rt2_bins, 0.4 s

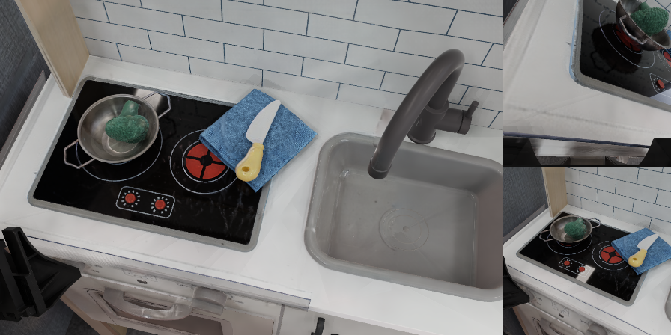R 252 108 -59, 78 -30 -56, 1 -88 48, 37. Camera 103 -165 597, 47 10 -88, 21 -98 0

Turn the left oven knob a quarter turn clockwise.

0 128 128 128 167 128 128 164
